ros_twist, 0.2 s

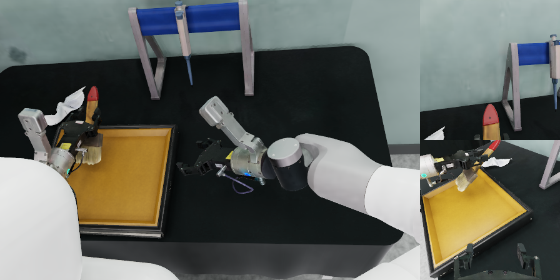R 398 -28 139, 31 83 -46, 86 -45 -23, 68. L 505 250 152, 98 -11 -18, -11 -99 0, 36. Camera 11 -208 875, 50 17 -85, 9 -99 -14

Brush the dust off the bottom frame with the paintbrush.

right_twist: {linear: {x: 0.000, y: 0.000, z: 0.000}, angular: {x: 0.00, y: 0.00, z: 0.00}}
right_gripper: {position: 0.069}
left_twist: {linear: {x: -0.130, y: 0.037, z: -0.009}, angular: {x: 0.00, y: 0.03, z: 0.01}}
left_gripper: {position: 0.000}
